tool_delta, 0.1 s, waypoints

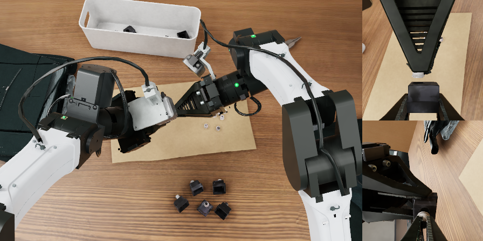R -23 769 376, -92 26 -29, 16 93 32, 7. L -61 776 363, 62 69 38, 33 22 -92, 25. Camera 910, -2 91 42, 100 2 0

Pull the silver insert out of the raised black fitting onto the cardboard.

R505504483499501495493 L496485494501497500475
